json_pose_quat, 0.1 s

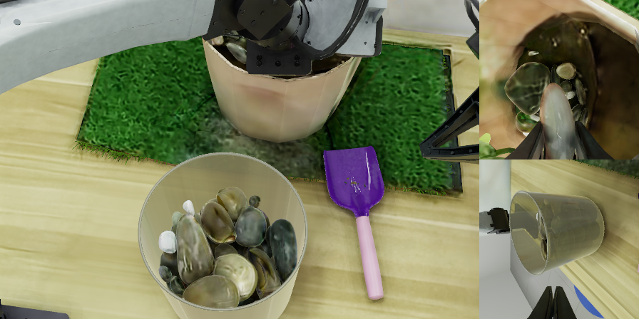R 188 -142 224, -13 80 -59, 18 -57 -80, 4. L 341 4 176, 55 -15 -82, -83 -9 -54, 21. Camera -125 1 740, 47 6 -88, 13 -99 0
{"right": {"position": [0.188, -0.142, 0.224], "rotation": [0.451, -0.885, -0.110, 0.015], "gripper": 0.004}, "left": {"position": [0.341, 0.004, 0.176], "rotation": [0.143, -0.691, 0.658, -0.263], "gripper": 0.021}}

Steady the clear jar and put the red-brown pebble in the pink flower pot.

{"right": {"position": [0.188, -0.142, 0.223]}, "left": {"position": [0.347, 0.000, 0.154], "rotation": [0.131, -0.690, 0.668, -0.246], "gripper": 0.015}}
